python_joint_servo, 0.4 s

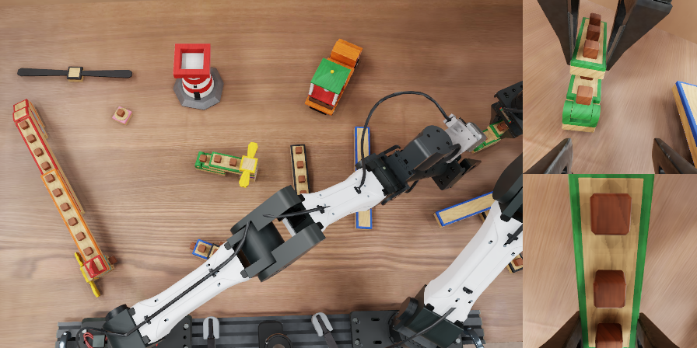R joints -31 133 116 -72 0 36, 386 -487 61, 0 0 -100, -92 -38 0, 30. L joints -61 161 129 11 12 -10, 331 -407 57, 26 -90 -34, -90 -36 24, 49. Camera 27 25 885, 31 -2 -95, -3 -100 1
right.servo_j([-0.537, 2.328, 2.020, -1.260, 0.005, 0.623])
right.gripper.move(0.030)
left.servo_j([-1.064, 2.803, 2.249, 0.197, 0.218, -0.175])
left.gripper.move(0.049)

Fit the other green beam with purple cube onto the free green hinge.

right.servo_j([-0.539, 2.328, 2.011, -1.251, 0.006, 0.621])
right.gripper.move(0.000)
left.servo_j([-1.064, 2.803, 2.251, 0.196, 0.218, -0.175])
left.gripper.move(0.050)
